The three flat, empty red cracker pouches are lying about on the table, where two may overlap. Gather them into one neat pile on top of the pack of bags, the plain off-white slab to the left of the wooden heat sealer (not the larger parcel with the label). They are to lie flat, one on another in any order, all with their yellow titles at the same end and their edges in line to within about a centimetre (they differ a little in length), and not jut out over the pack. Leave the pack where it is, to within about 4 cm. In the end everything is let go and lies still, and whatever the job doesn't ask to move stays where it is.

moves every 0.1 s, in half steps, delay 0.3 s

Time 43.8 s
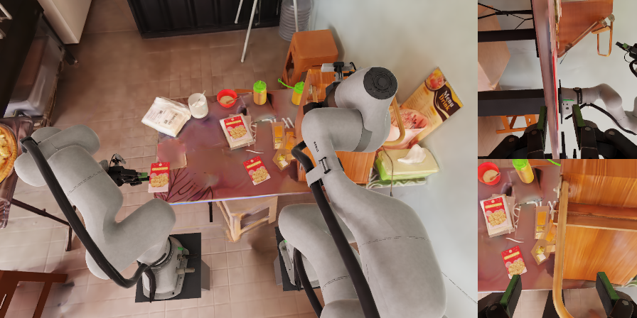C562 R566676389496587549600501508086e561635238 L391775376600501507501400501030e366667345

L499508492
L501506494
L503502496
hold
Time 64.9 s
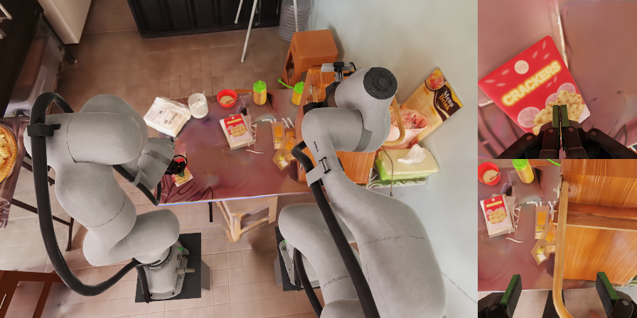C562 R566676389496587549600501508086e561635238 L430775378533594506594467507000e420614324

L409542469494502497500
L426540471494502497500
L444536475492502499500
L447540477492504497500e467522539
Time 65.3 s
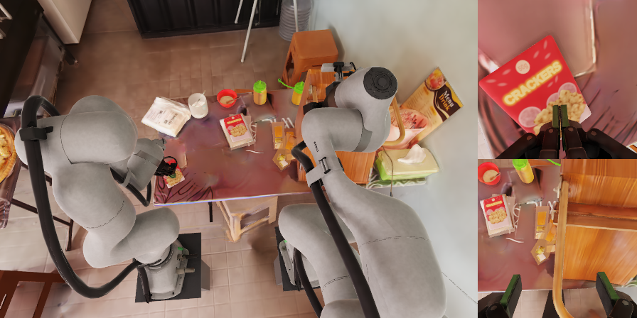C562 R566676389496587549600501508086e561635238 L419775376533594506594467507000e417614323

L441540479494502497500
L452542484494500497500
L464542486494500499500
L468540488492502499500
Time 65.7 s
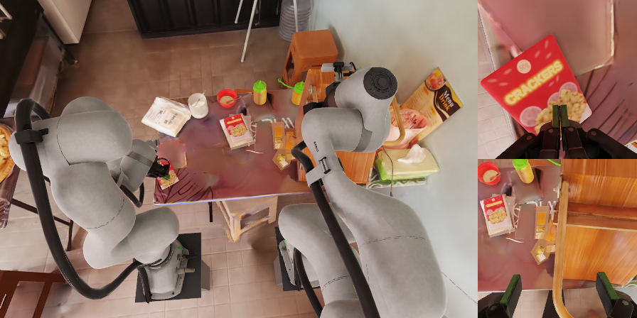C562 R566676389496587549600501508086e561635238 L413775374533594505594467506000e415614322

L468538488492502499500
L470538488494502499500
L476538489494500497500
L483538490494500497500
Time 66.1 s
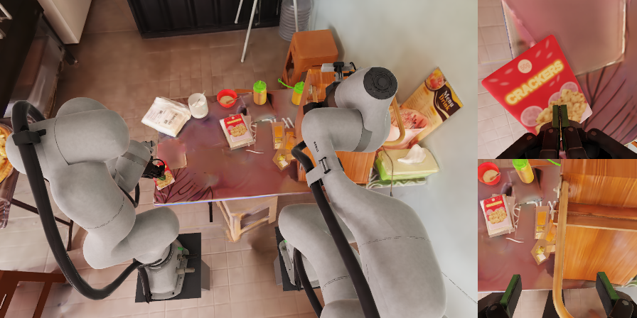C562 R566676389496587549600501508086e561635238 L409775374533594505594466506000e413614322

L485538490494500497500
L485538490494502499500
L500500500500500500500
hold
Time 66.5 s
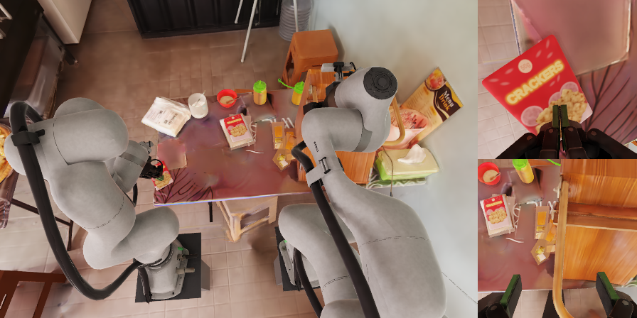C562 R566676389496587549600501508086e561635238 L407775373533594505594466506000e413614322

L500498500
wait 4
L501500504
hold
hold
L501500504
hold
hold
hold
